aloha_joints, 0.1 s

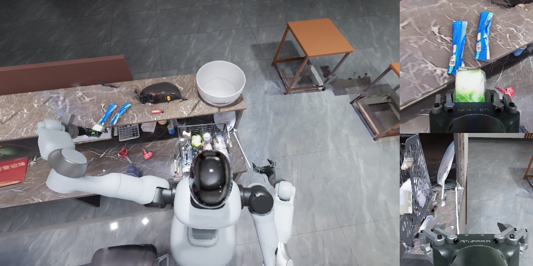R joints -120 72 72 134 20 -33 -37, 306 -351 155, 79 20 -58, 25 -97 1, 102. L joints 65 48 23 -80 -100 11 57, 370 649 369, 48 -14 -86, -28 -96 0, 58. Camera -173 28 1382, 48 2 -88, 4 -100 0
[1.143, 0.843, 0.399, -1.404, -1.747, 0.190, 0.994, 0.57, -2.089, 1.260, 1.248, 2.343, 0.348, -0.572, -0.647, 1.00]

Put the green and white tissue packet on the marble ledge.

[1.357, 0.757, 0.227, -1.115, -1.774, 0.312, 1.068, 0.18, -2.089, 1.260, 1.248, 2.343, 0.348, -0.572, -0.647, 1.00]
